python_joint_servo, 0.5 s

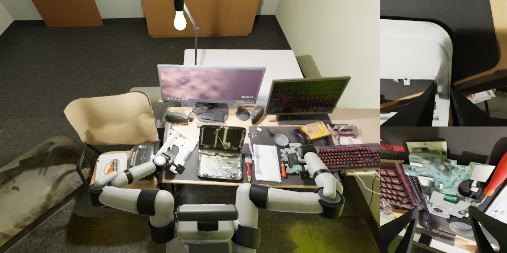R joints -13 108 -18 -108 -93 -50 -8, 354 -565 86, 23 -36 -90, 6 93 -35, 73. L joints -52 68 -73 -129 -34 26 -70, 368 193 23, 11 13 -99, -86 52 -2, 19. Camera -130 43 1156, 57 0 -82, -2 -100 -1
right.servo_j([-0.228, 1.879, -0.315, -1.877, -1.619, -0.873, -0.145])
right.gripper.move(0.073)
left.servo_j([-0.910, 1.183, -1.276, -2.243, -0.599, 0.458, -1.229])
left.gripper.move(0.019)

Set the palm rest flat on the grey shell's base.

left.servo_j([-0.920, 1.198, -1.277, -2.257, -0.592, 0.455, -1.230])
left.gripper.move(0.006)
